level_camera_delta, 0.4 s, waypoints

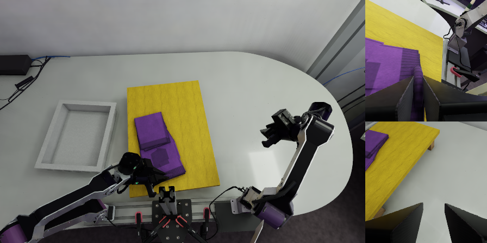R 309 733 351, -33 82 47, 80 -1 59, 31. L -61 868 210, 81 56 14, 37 -32 -87, 12. Camera 1004, 1 89 46, 100 -1 0

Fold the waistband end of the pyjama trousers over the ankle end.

R500500500500500500501 L498414540472499479488
